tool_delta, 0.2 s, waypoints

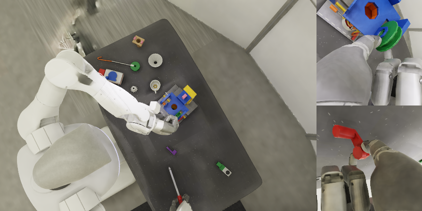R 109 1238 -303, -7 97 24, -96 -1 -28, 18, tips -46 -85 193, -44 -110 193, -23 -77 97, -4 -81 91, 15 -88 82. L 70 1034 102, 57 63 53, 68 0 -73, 14, tips -41 86 194, -40 108 193, -21 75 100, -1 76 94, 18 83 84. Camera 1322, 0 99 16, 100 0 0

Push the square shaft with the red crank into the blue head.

R460473479498496492482t500500500i500500500 L500500500500500500486t500500500i500500500
